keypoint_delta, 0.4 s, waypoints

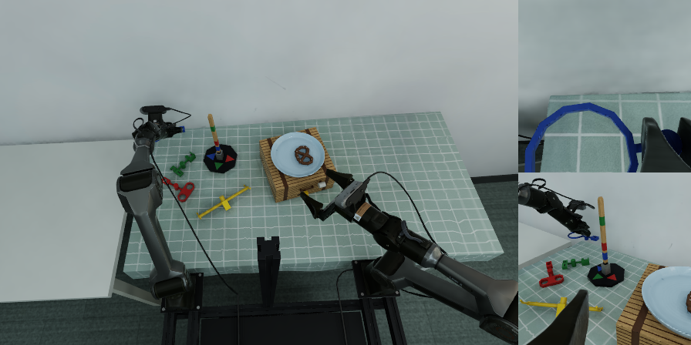R 140 717 370, -69 13 71, 72 8 69, 100. L -370 897 711, 0 73 68, 100 -1 1, 17. Camera 981, -2 87 50, 100 2 0

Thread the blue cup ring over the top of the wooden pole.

R500500499501501501501499501 L537401473502496501536497504
